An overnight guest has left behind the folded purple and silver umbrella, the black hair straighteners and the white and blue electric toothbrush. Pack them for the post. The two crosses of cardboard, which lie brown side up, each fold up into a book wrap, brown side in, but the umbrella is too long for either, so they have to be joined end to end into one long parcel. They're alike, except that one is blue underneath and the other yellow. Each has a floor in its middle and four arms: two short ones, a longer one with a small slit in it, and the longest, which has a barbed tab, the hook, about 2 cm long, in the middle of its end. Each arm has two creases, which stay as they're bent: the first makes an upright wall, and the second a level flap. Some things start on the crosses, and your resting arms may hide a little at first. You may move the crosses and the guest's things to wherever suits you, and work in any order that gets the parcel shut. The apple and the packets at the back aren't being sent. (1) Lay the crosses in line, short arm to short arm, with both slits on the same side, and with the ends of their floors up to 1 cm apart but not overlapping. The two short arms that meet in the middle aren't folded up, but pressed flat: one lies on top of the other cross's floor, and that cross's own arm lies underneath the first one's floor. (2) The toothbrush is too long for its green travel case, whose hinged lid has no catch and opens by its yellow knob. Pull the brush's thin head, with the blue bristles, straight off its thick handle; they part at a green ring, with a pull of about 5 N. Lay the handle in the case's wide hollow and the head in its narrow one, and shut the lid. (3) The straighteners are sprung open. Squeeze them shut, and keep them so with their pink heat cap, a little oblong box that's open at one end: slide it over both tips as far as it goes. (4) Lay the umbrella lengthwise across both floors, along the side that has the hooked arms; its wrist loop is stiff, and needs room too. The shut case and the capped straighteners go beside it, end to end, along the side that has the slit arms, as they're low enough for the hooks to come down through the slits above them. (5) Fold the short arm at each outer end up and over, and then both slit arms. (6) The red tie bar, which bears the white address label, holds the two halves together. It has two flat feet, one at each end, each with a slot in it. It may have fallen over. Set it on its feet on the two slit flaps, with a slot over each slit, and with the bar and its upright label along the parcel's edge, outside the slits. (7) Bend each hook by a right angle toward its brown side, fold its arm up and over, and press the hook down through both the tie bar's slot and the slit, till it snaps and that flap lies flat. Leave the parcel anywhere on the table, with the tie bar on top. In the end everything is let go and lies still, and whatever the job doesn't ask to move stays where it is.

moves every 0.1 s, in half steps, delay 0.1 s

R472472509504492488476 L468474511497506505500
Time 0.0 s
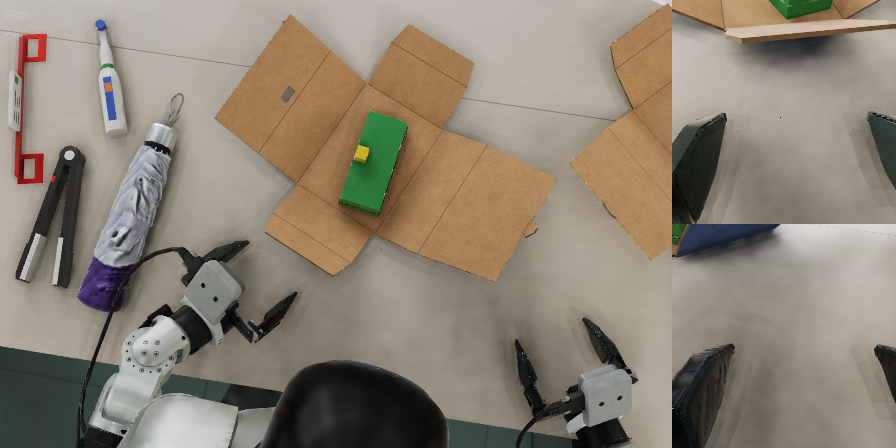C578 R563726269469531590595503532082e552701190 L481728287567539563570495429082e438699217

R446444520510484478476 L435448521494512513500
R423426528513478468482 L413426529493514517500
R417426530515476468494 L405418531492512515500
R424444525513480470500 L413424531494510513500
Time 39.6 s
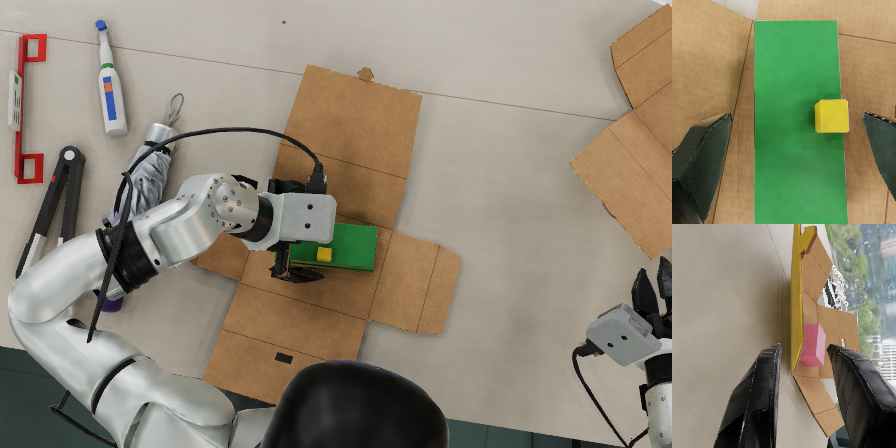C578 R587710286507536593540413530028e574684199 L498725294565576494490501400076e434682271

L506520500
L506520498
L506520498
L504518499
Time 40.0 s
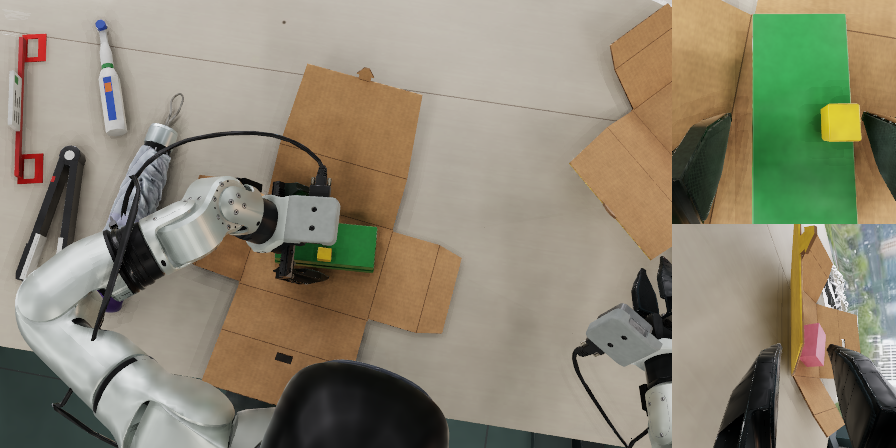C578 R587710286507536593540413530028e574684199 L499727294565576494490501400076e435684271

L502512499
L502506499
L501504497498498501460
L501502497498498501460
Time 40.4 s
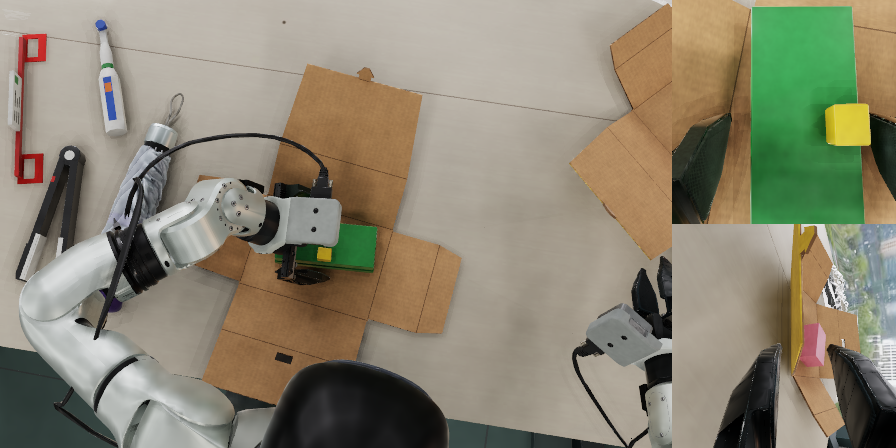C578 R587710286507536593540413530028e574684199 L499729294565576494490501400069e435685271

L501502497500498500460
L501500497500500500460
L501502497500500500460
L501502497498500501460
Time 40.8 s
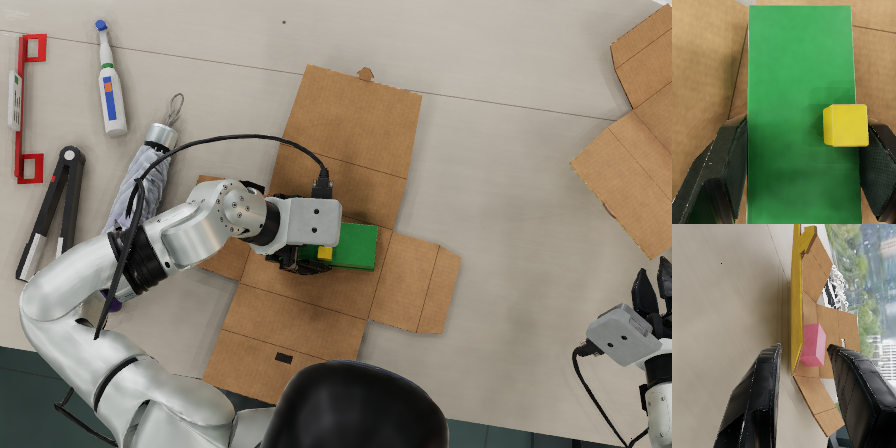C578 R587710286507536593540413530028e574684199 L499729294564576495491501400052e435685271

hold
hold
hold
hold
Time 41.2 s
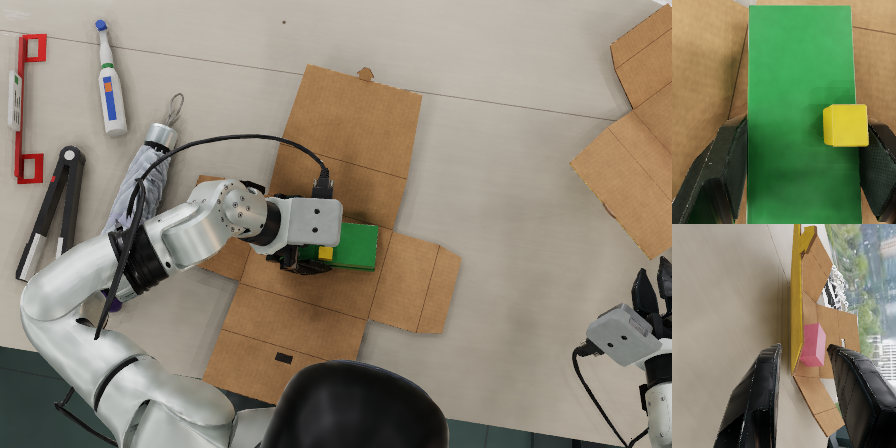C578 R587710286507536593540413530028e574684199 L499729294564576495491501400052e436685271

L499478498
L499454498
L500424500
L504406505
L503432503
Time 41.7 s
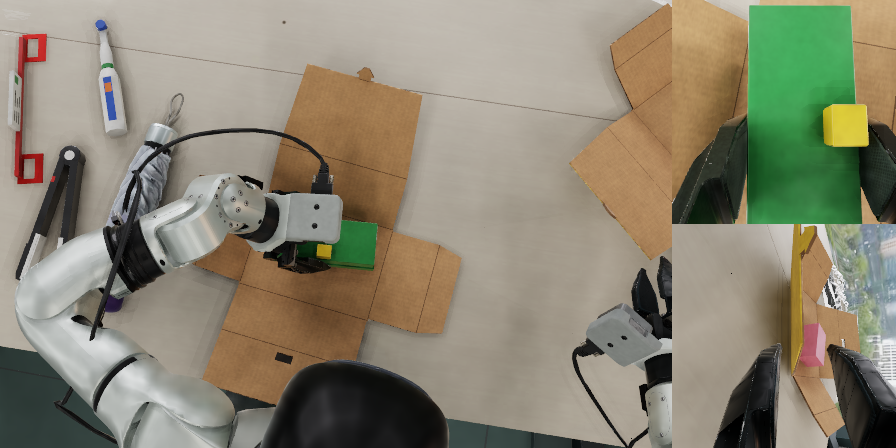C578 R587710286507536593540413530028e574684199 L499722293563577494491500400052e435683272

L503464501
L501486502
L501490504
L502490506
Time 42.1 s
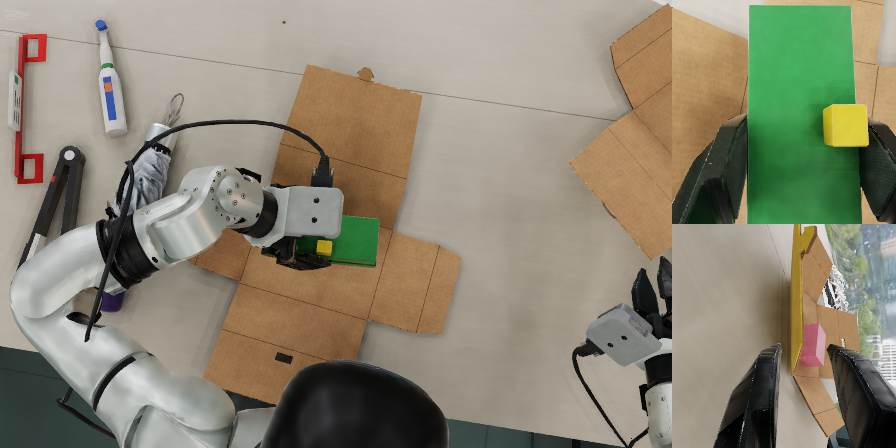C578 R587710286507536593540413530028e574684199 L499717293563577493491499400052e435680273

L502490506
L502492506
L501494504
L501496502
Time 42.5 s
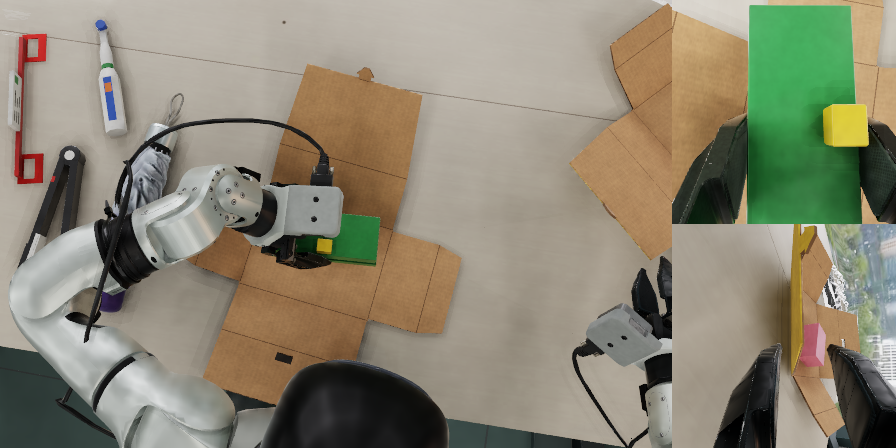C578 R587710286507536593540413530028e574684199 L499716293564577494491500400052e435680273

hold
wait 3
L497500511502496499490e500500500
L490494539504484501490e503498503
L478488579508468504490e507496508
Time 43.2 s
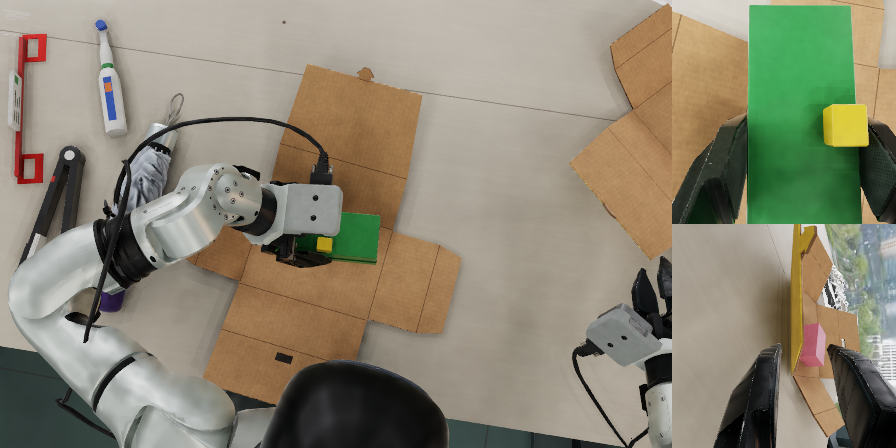C578 R587710286507536593540413530028e574684199 L499715294564576495492500400052e435679273

L462478614510452505490e511494513
L446472636510438505490e514492516
L429466642507430502490e516490518
L416462635503426501490e517488520
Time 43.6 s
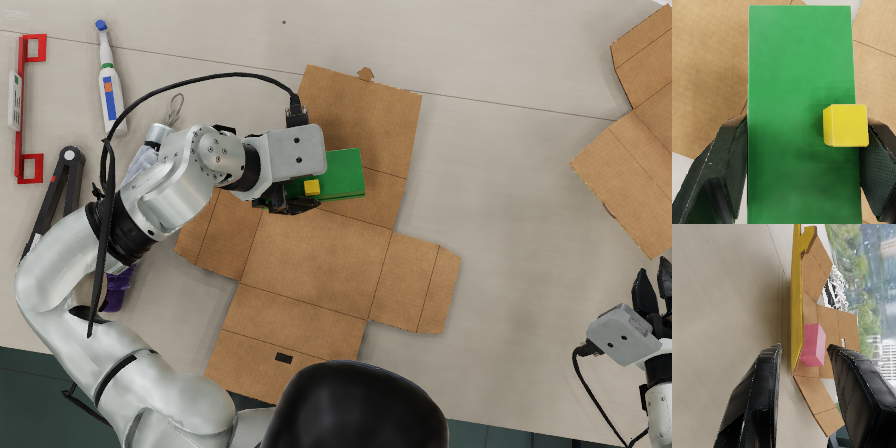C578 R587710286507536593540413530028e574684199 L493711313562577516519505402052e437678275

L409462621499426498490e517488520
L412466598494430496490e516486518
L420474575494440494490e515488514
L435482551494452494490e512490511
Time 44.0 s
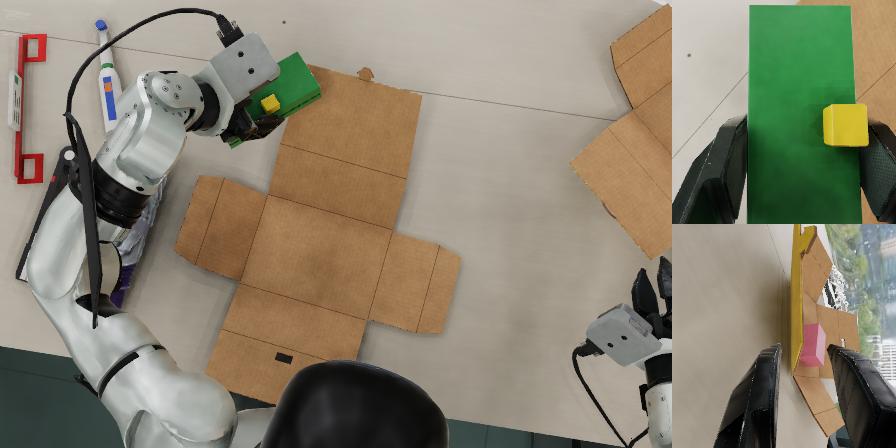C578 R587710286507536593540413530028e574684199 L480704332552576539557504418052e440676278

L454490532494468496490e506494506
L478494516497484499490e504496505
L492498507500494500490
hold
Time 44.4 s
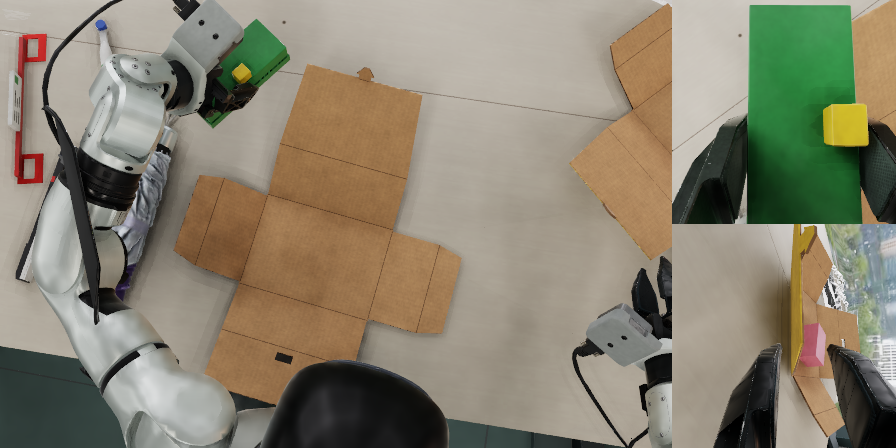C578 R587710286507536593540413530028e574684199 L473702338546576546571499429052e441674280

hold
hold
hold
L498532501
L498558501
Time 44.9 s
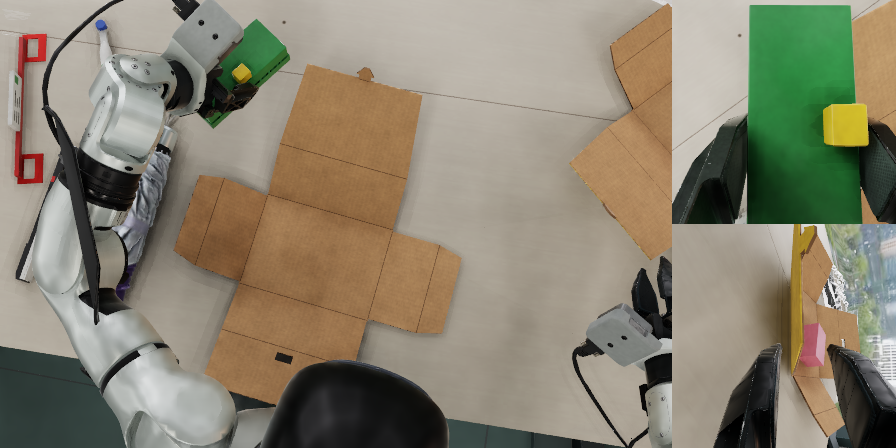C578 R587710286507536593540413530028e574684199 L473703338546576546571499429052e441675279

L501564502
L504532505
L504524507
L499528504
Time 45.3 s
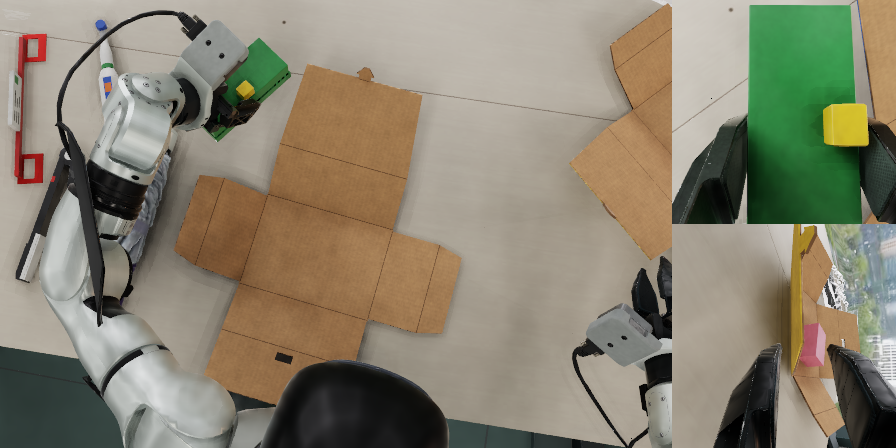C578 R587710286507536593540413530028e574684199 L473713337546577545571499429052e441681278

L501534502
L499526504
L499518504
L497516503
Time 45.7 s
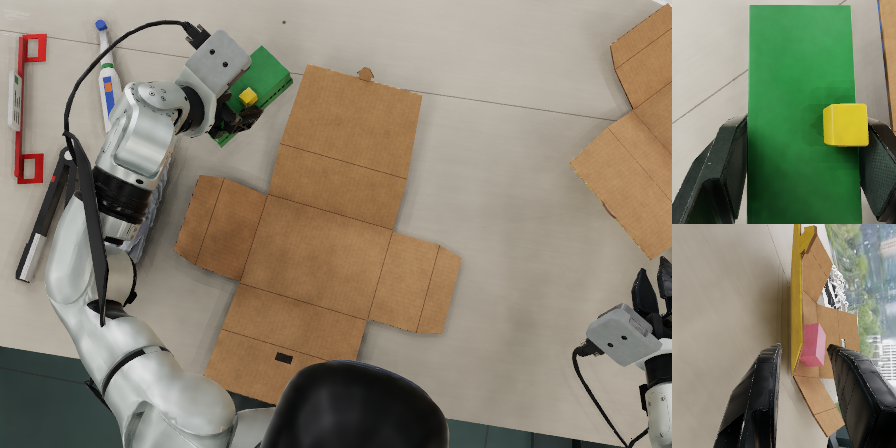C578 R587710286507536593540413530028e574684199 L473718337546576545571499429052e441683277

L497516503
L499516503
L499516503
L499512503
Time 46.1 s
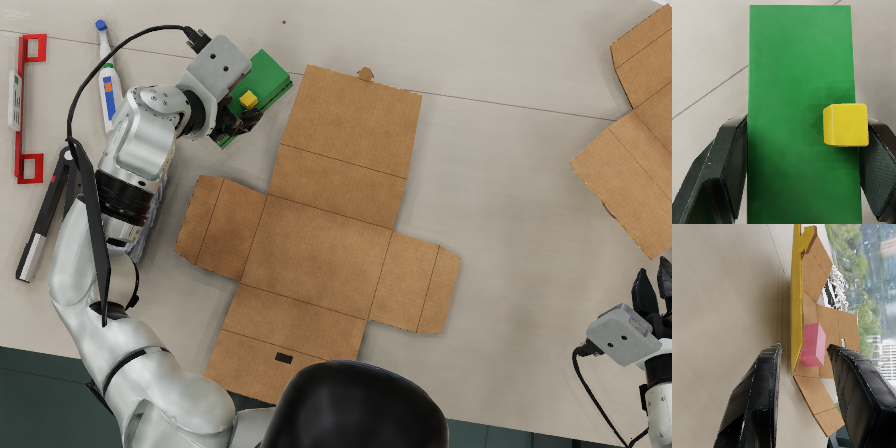C578 R587710286507536593540413530028e574684199 L473721337546576546571499430052e441685277

L501506502
hold
hold
hold
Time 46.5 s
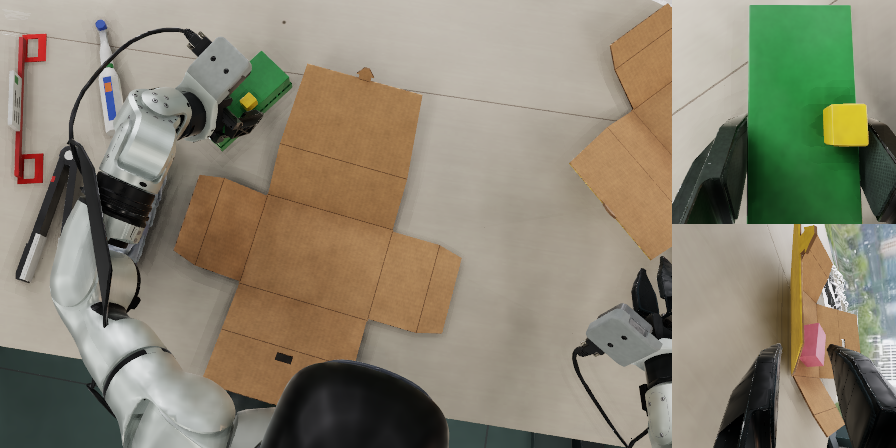C578 R587710286507536593540413530028e574684199 L473723338546576546571499430052e442686277

hold
L500510500499500503490
L500520500
L498526501
L498522501
L496520499
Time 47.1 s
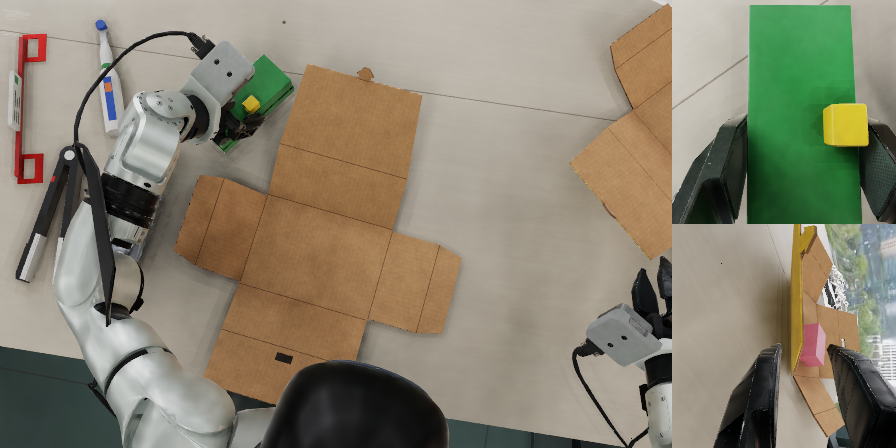C578 R587710286507536593540413530028e574684199 L473725338545577545571499430052e442687277

L497516499
L498516501
L498516501
L497516499
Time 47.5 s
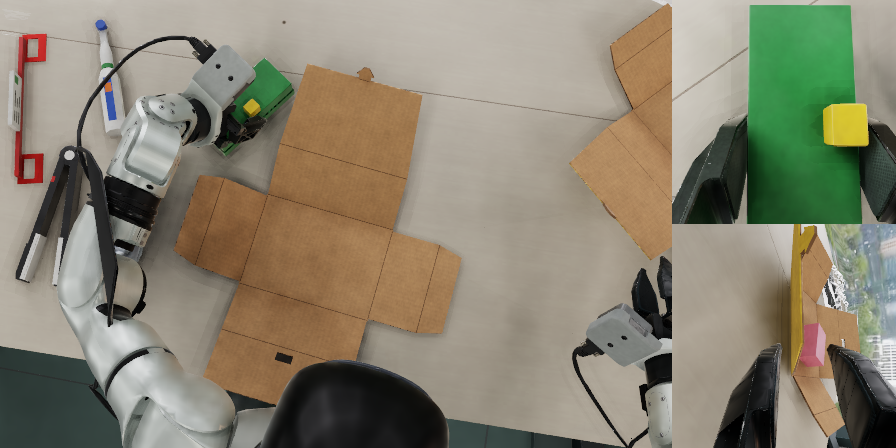C578 R587710286507536593540413530028e574684199 L473728338545577546571500430052e443688276

L496510499
L498506501
L498504501499500503514
L500502500498500501514
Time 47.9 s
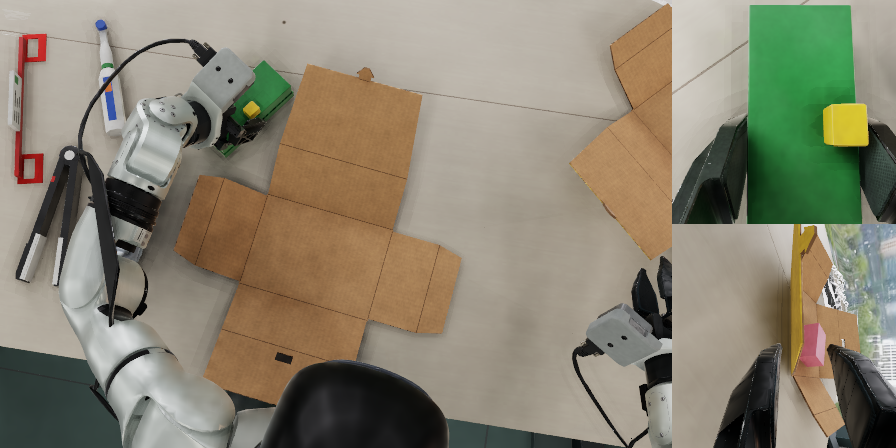C578 R587710286507536593540413530028e574684199 L473729338545577546571500430052e443688276

L500502500498500501512
L499504498
L499504498
hold
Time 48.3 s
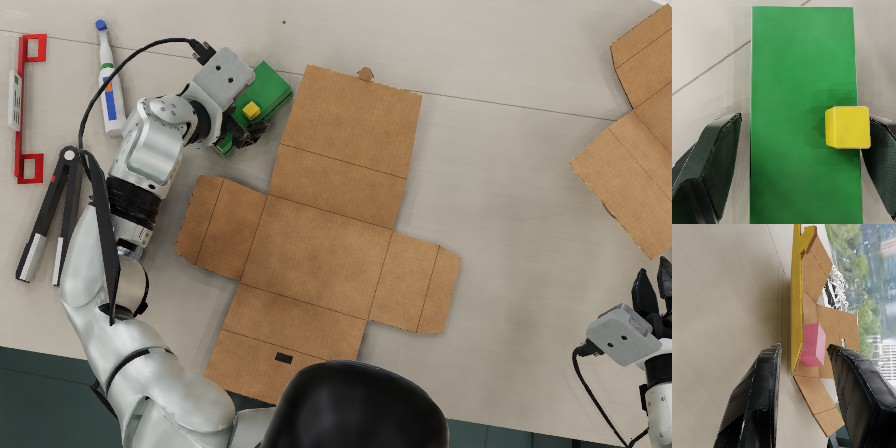C578 R587710286507536593540413530028e574684199 L473730338545577546571500430064e443688276

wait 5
R497500499 L493474492
L486448484
L482434470503504497500
L480440460504506494500
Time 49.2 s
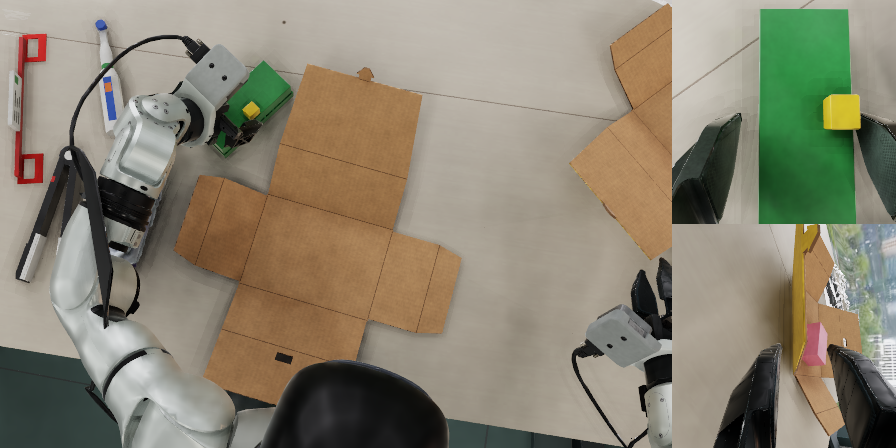C578 R587710286507536593540414531028e574684199 L470725336543578546571501430064e440686275

L476450447505508490500
L476450440508510487500
L479452444510512486500
L482444447516514484500
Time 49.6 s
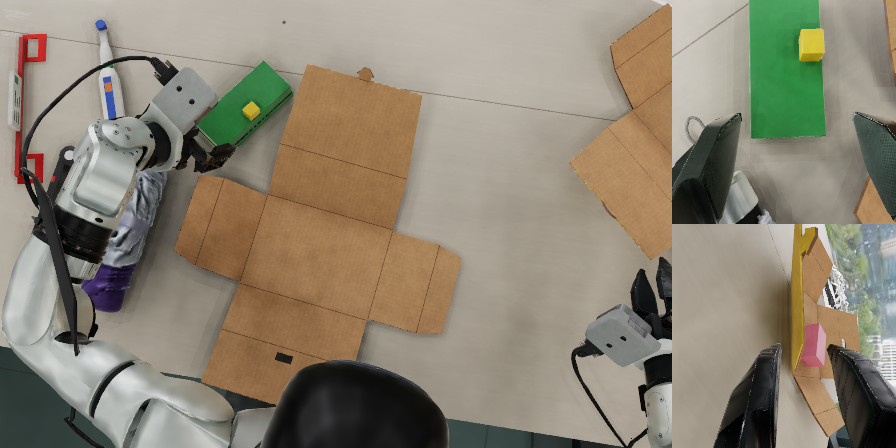C578 R587710286507536593540414530028e574684199 L464719326547577544569499428064e431683266

L480442446516514484500
L477440444518514484500
L477434449520514485500
L473436450520512485500
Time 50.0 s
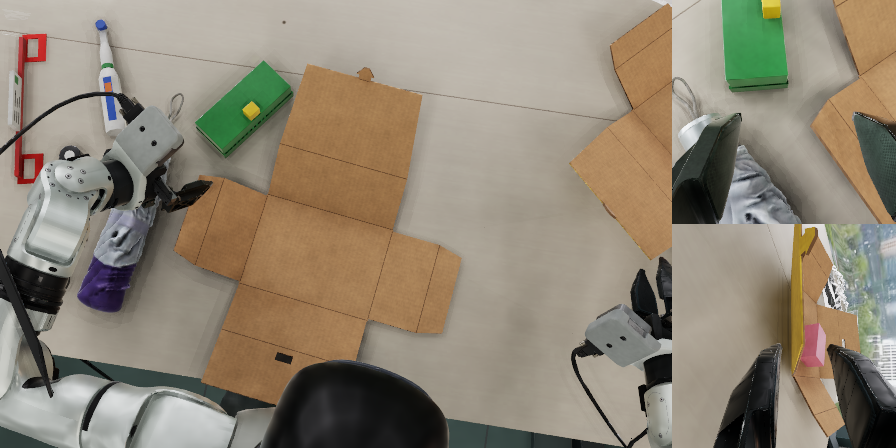C578 R587710286507536593540413530028e574684199 L459714314556571543564496423064e424680253

L469444451518510490500
L477456470515508495500
L480466473511506496500
L480474473508506497500
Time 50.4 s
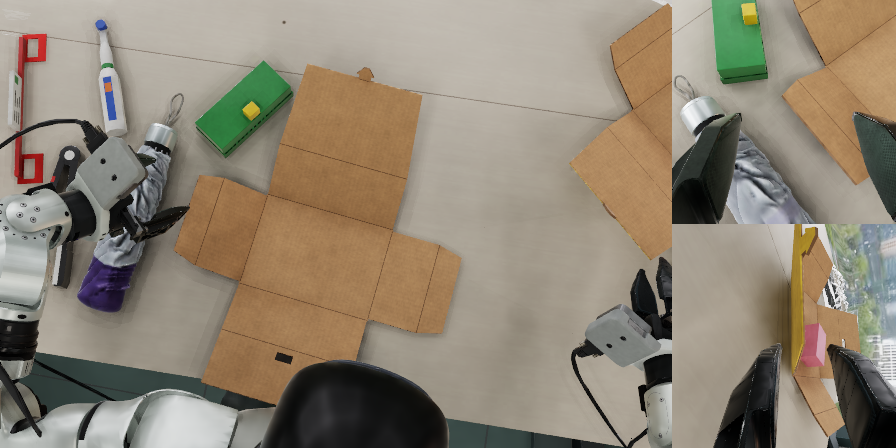C578 R587710286507536593540414530028e574684199 L454707306563563545559498419064e422681243

L479482469505504496500
L481482475506504498500
L484486478
L485490482502502499500
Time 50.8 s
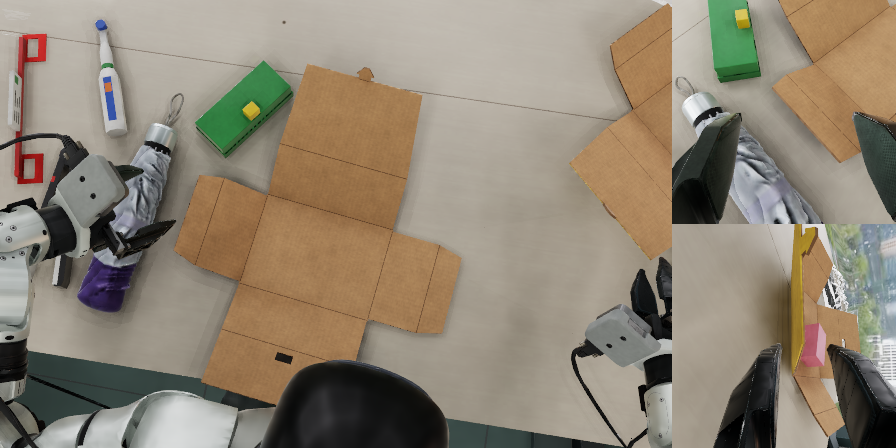C578 R587710286507536593540414530028e574684199 L452704302566560545557499418064e422682238

L488492483
L486494484502502499500
L486494484
L489494485502502499500
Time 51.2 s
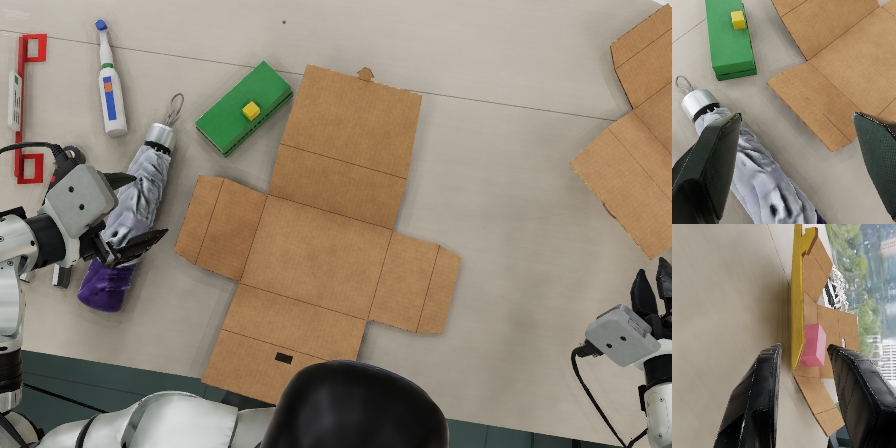C578 R587710286507536593540414530028e574684199 L451702299568558545556500417064e423682236

L490496489
L493500492
L492502496
L492502496
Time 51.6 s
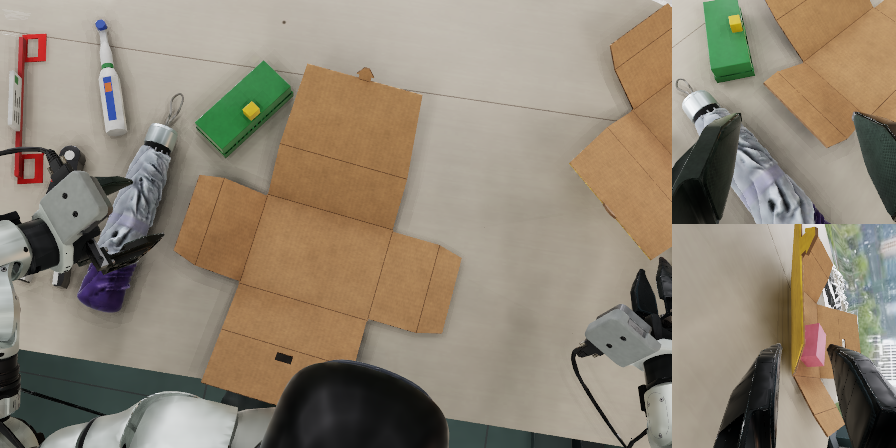C578 R587710286507536593540413530028e574684199 L450701298569557545554501416064e423683235

L492502496
L492502496
L496502499
hold
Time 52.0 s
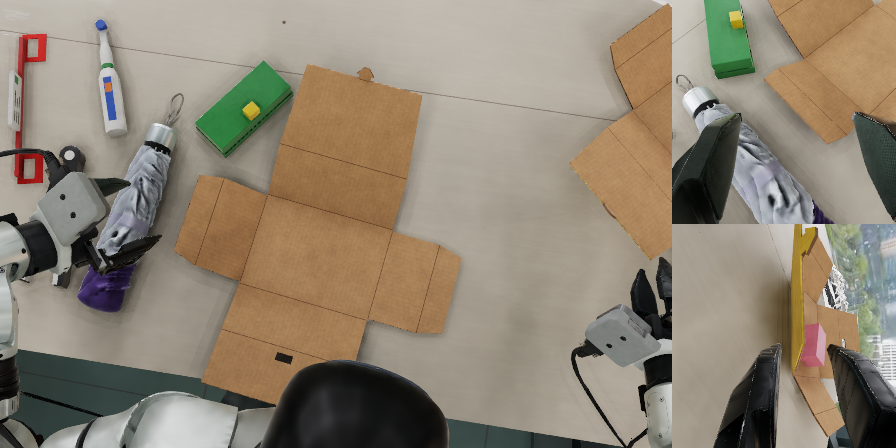C578 R587710286507536593540413530028e574684199 L449701298568558545555501416064e423682234

hold
hold
R498506513
R497510524501500497500
R497516528
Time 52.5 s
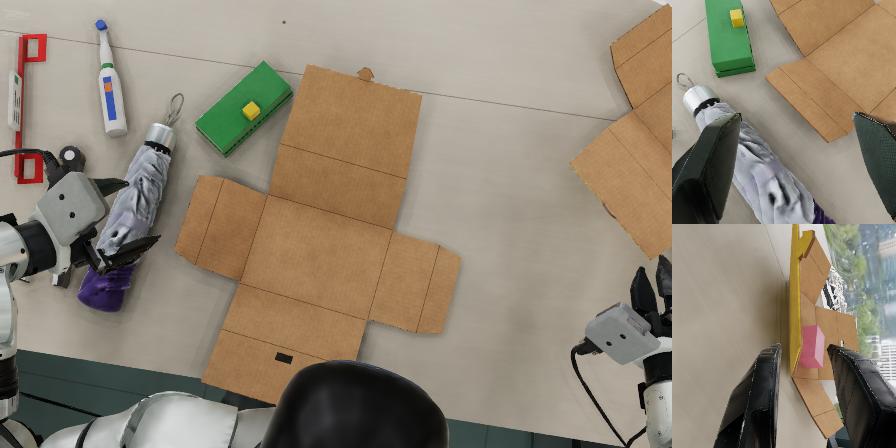C578 R586709287506534594540413529028e574684200 L449701298568558545555501417064e423682234

R502518514
R504514511
R504512511
R501512516
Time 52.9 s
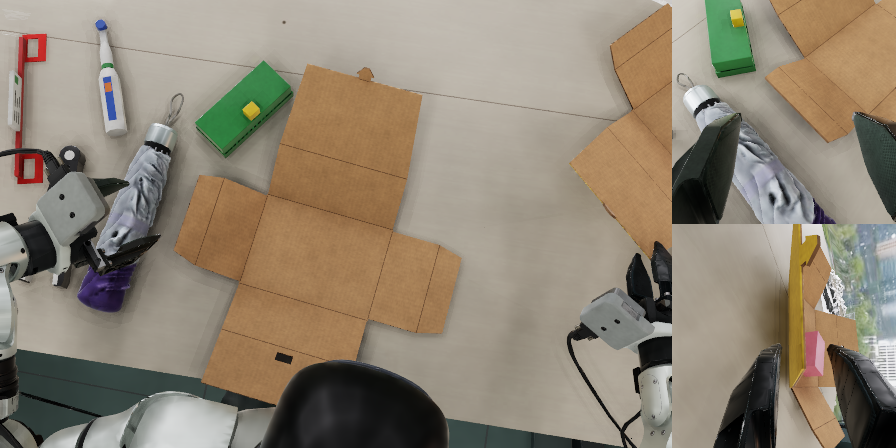C578 R586711290507534594539413529028e574686203 L449701298568558545555501417064e423682234

R502514514
R502512514
R502512514
R501510510498500501472
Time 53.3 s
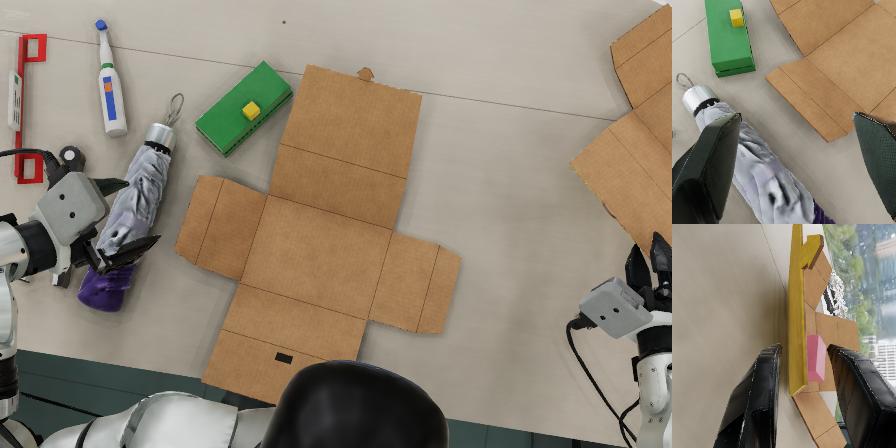C578 R586712294507534594539413529028e574688206 L449701298568558545555501417064e423682234

R501508504497500499472
R500504500497500499485
hold
hold
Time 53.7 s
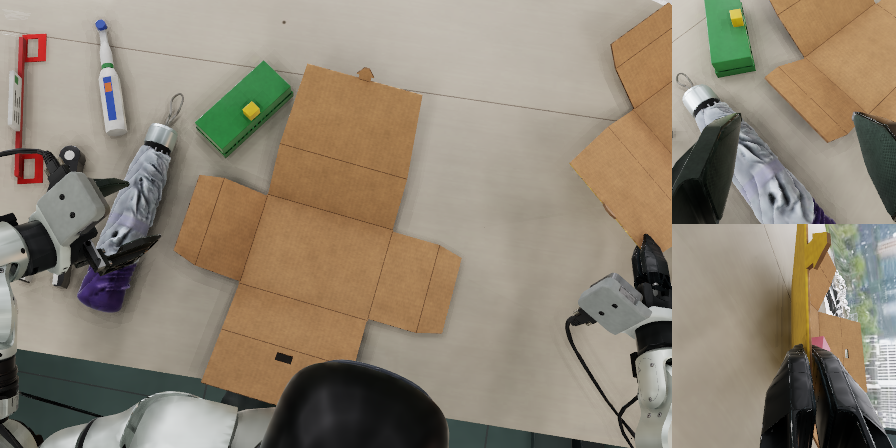C578 R587713294507535594539413529003e574689207 L449701298568558545555501416064e423682234

hold
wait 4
R497490499
R497482497
R486480477
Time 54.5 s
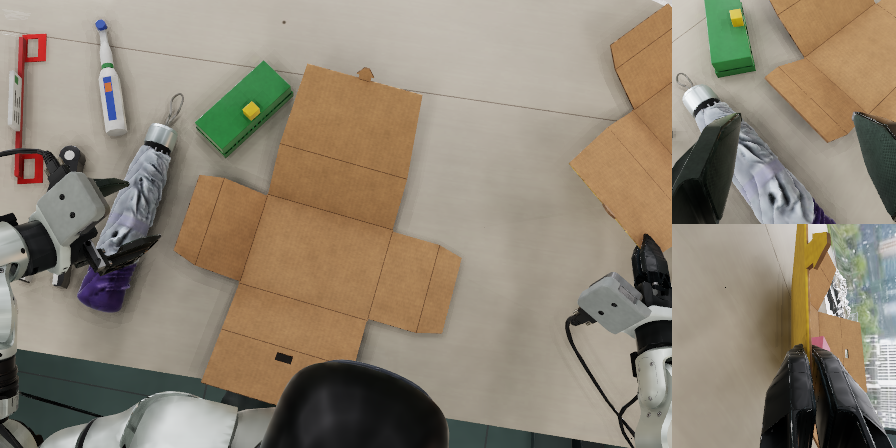C578 R586713294507536593538413531003e574688206 L449701298568558545555501416064e423682234

R479480461503498501498
R468482449
R464482449505496503498
R462482447507496502498
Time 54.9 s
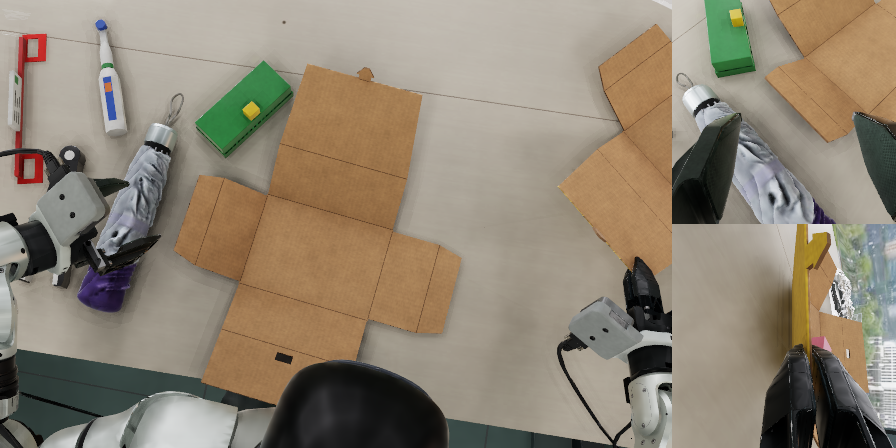C578 R582712286506538592538414533003e573684199 L449701298568558545555501416064e423682234

R463482447506494500498
R462484447506494500498
R462484447506494498498
R463484447508494499498
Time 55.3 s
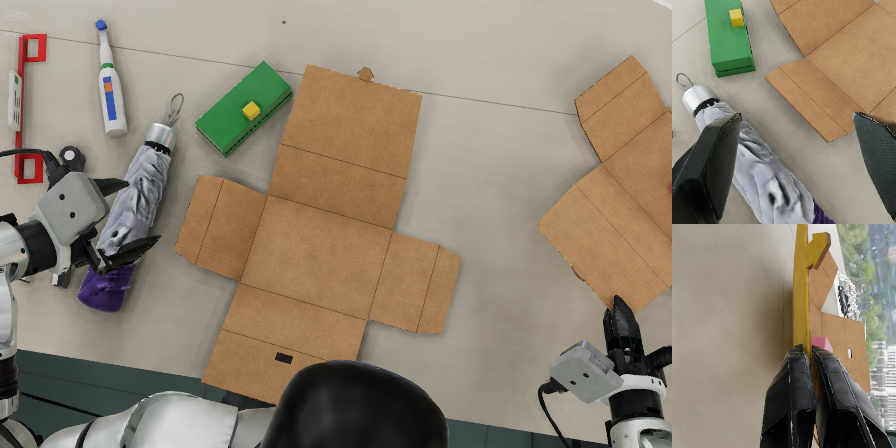C578 R576712276503538592539414534003e569680190 L449701298568558545555501416064e423682234

R463484447508494497498
R463486447508494499498
R461488446506494498498
R462490443504496501498
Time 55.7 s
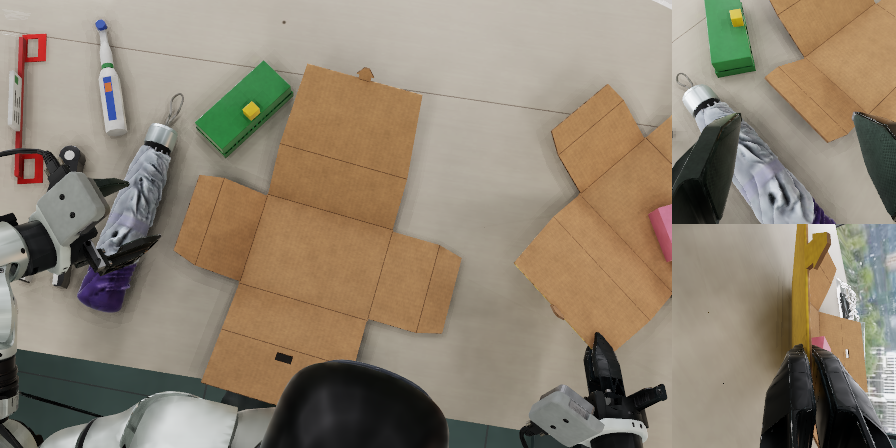C578 R570711266501537593537414534003e563675182 L449701298568558545555501416064e423682234

R462490443504496499498
R460490444504494501498
R460492442504494501498
R459494440504494501498
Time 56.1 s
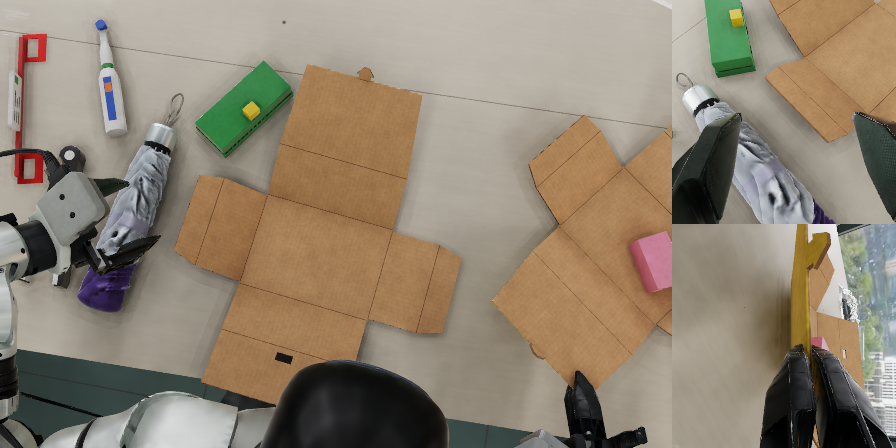C578 R564710255499537593536413535003e554670175 L449701298568558545555501416064e423682234

R461496439
R461498439503496501498
R462500437
R463500439499496504498
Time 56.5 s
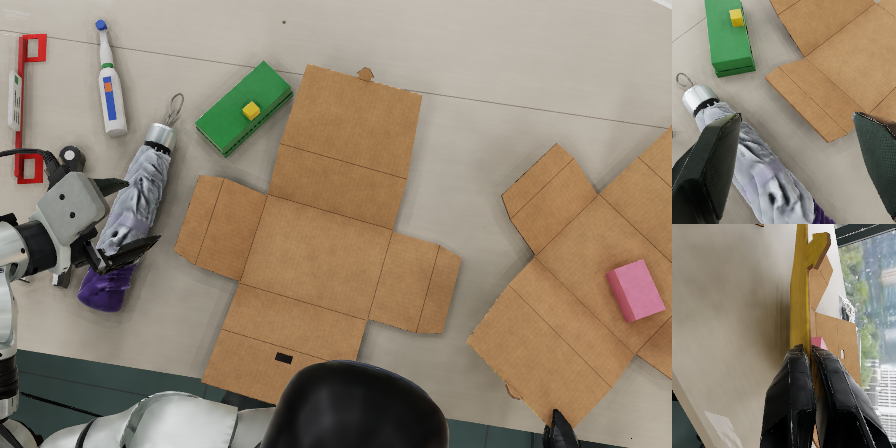C578 R557710245496535594533412534003e546665171 L449701298568558545555501416064e423682234

R466500442
R478504459
R487508473
R495518485
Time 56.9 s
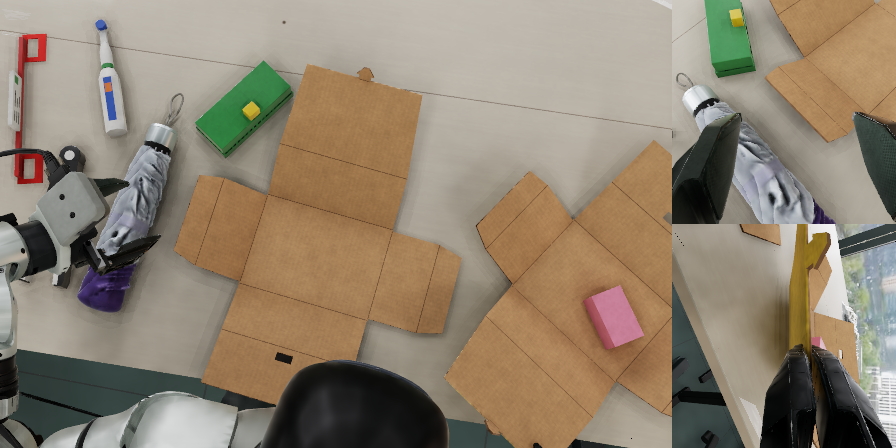C578 R553710238493535593532412536003e540662170 L449701298568558545555501417064e423682234

R496524489499504504498
R497520491499504504518
R496512489497506505518
R496506489496506506514
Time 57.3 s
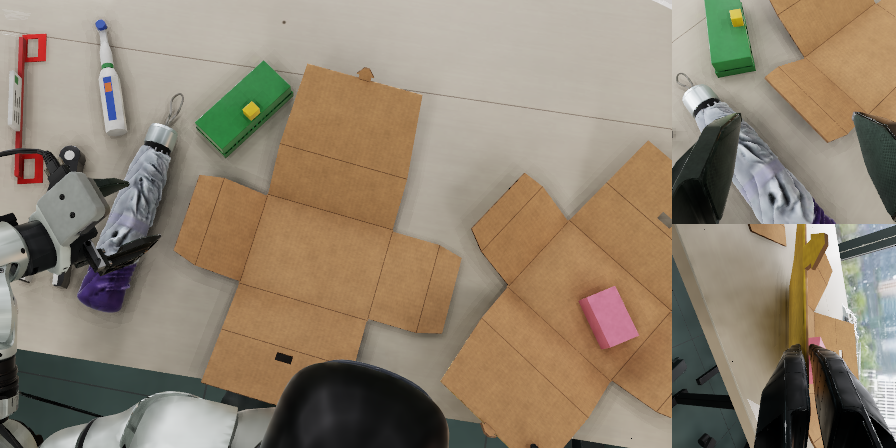C578 R552712237492534594531411535012e540665170 L449701298568558545555501417064e423682234

R499504490497506505500
R499504490497506505500
R499504490497506505500
R497504492497504505500
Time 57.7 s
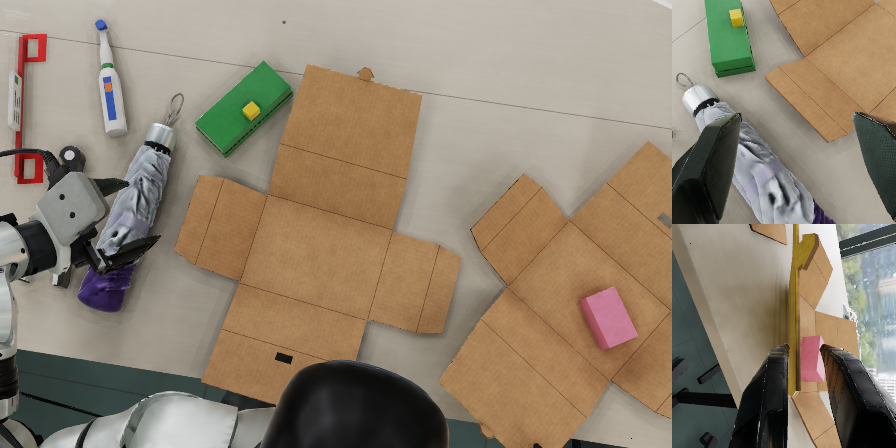C578 R552712237493534594532412534020e540665170 L449701298568558545555501417064e423682234

R498498482
R502492474
R503490470
R504490475
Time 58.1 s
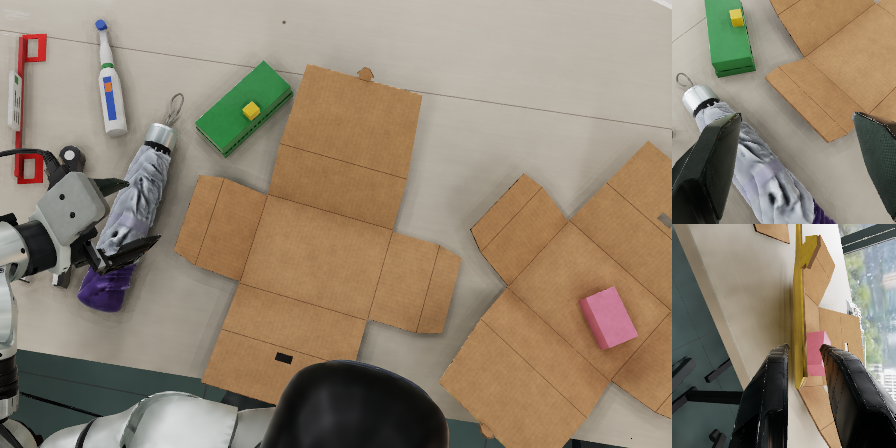C578 R552712234494535593535413535020e539663170 L449701298568558545555501417064e423682234

R503492478
R502494480
R503494482
R503496482
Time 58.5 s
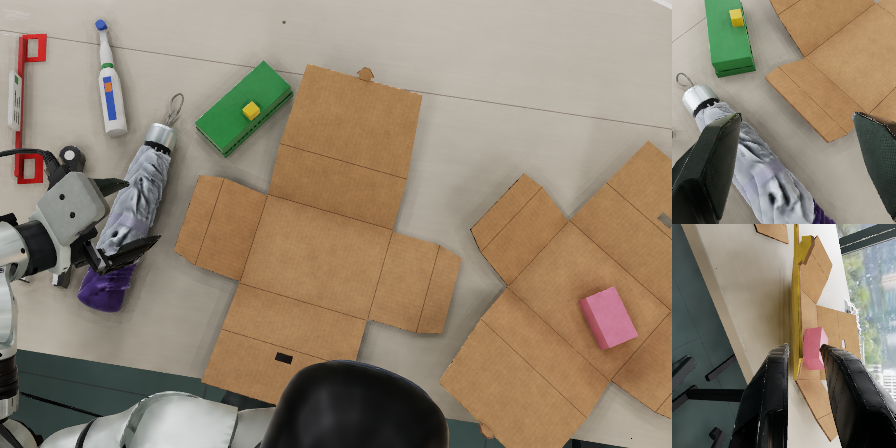C578 R552711230494535594535413535020e538660170 L449701298568558545555501417064e423682234

R504496482
R504498486
R504500492
hold
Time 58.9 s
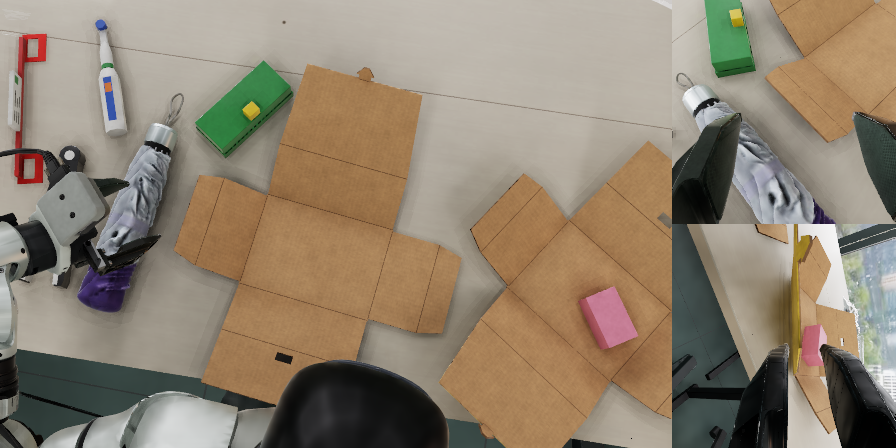C578 R552710228493534594535413534020e538659170 L449701298568558545555501417064e423682234

hold
hold
R501470497497500499480
R501440497497500499480
R501444504502500499492
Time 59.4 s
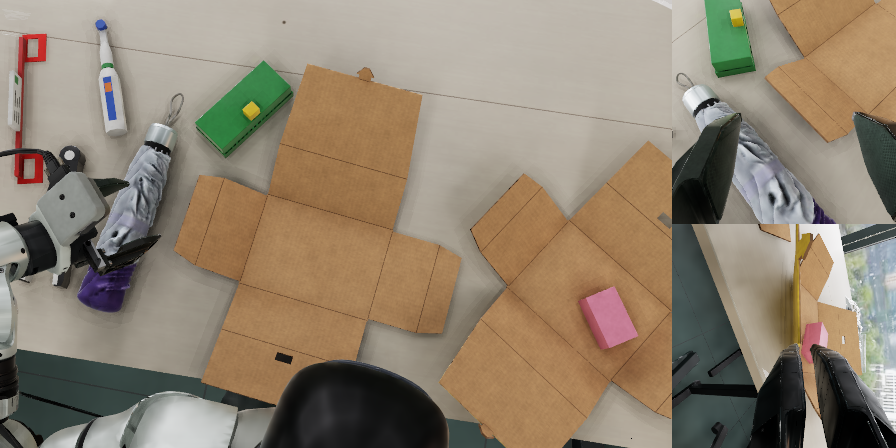C578 R552708227494537593534414537004e537657170 L449701298568558545555501417064e423682234

R501468510506500500500
R503490508
R502494506
R501496504
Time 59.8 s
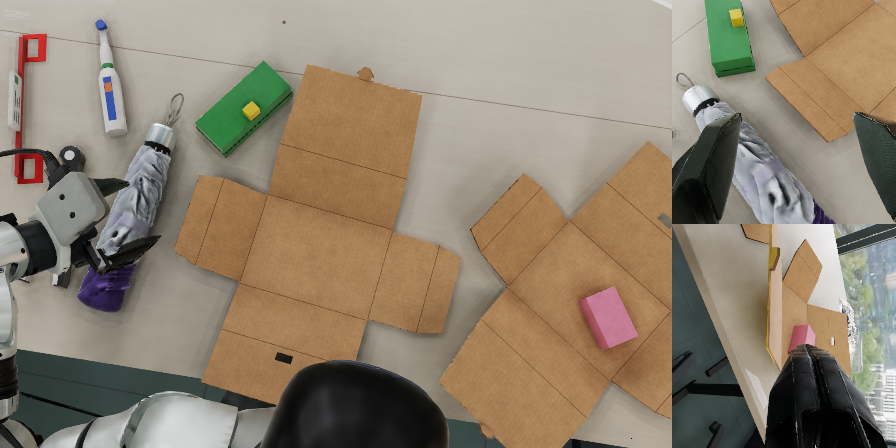C578 R552703227494536593534413536000e536652171 L449701298568558545555501417064e423682234

R501496504
hold
hold
hold
